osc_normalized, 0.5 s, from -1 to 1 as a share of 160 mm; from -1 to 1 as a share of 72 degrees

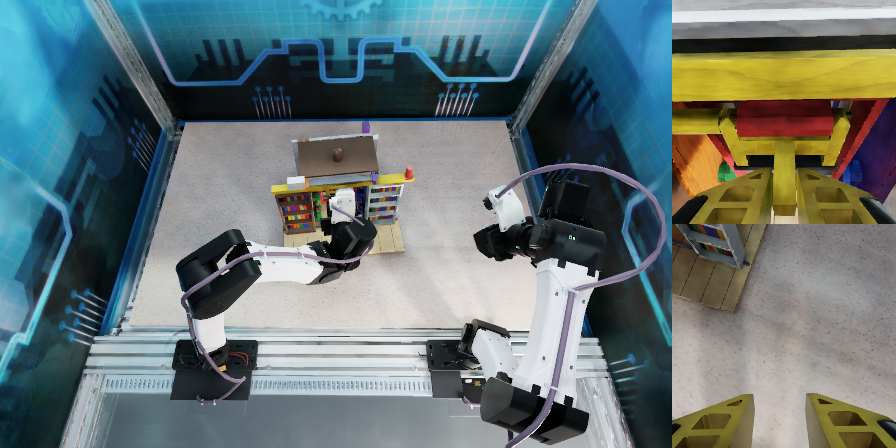R 200 -305 252, 52 24 -82, 42 -91 0, 23. L 347 4 158, 98 10 -19, 10 -99 -1, 10. Camera -152 -7 942, 48 2 -88, 0 -100 -2

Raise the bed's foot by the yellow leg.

[0.000, 0.000, 0.000, 0.000, 0.000, 0.000, 0.50, 0.111, 0.018, 0.018, -0.003, -0.010, 0.004, 0.82]
